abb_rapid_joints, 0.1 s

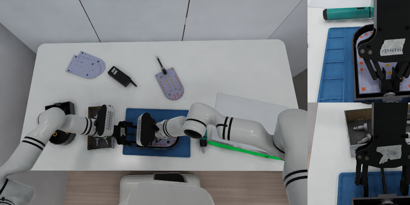R joints 58 104 -154 -77 72 37 -22, 262 73 48, 1 51 -86, 100 -1 0, 13. L joints -20 -99 -69 -66 -86 68 -86, 263 114 36, -1 -64 -76, -100 1 0, 55. Camera 157 -2 852, 28 4 -96, 2 -100 -3
T_ROB_R: MoveAbsJ [58.3,104.4,-154.0,-76.7,71.7,37.3,-22.3], vmax, fine, tool0;
T_ROB_R: g_MoveTo 12.6;
T_ROB_L: MoveAbsJ [-19.8,-98.5,-68.9,-65.5,-86.2,68.4,-86.4], vmax, fine, tool0;
T_ROB_L: g_MoveTo 55.4;

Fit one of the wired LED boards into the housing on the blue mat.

T_ROB_R: MoveAbsJ [58.3,104.9,-153.8,-76.3,71.9,37.0,-22.7], vmax, fine, tool0;
T_ROB_R: g_MoveTo 0.0;
T_ROB_L: g_MoveTo 56.2;
